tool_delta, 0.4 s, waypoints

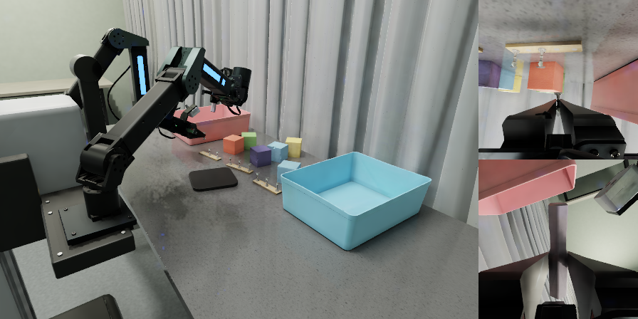R -92 237 1176, -49 19 85, -85 -30 -42, 20. L -149 385 1167, 77 47 44, -53 7 85, 5. Camera 470, 0 39 92, 100 1 0

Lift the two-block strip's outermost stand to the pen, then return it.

R500500500500500500480 L528517514487498503495
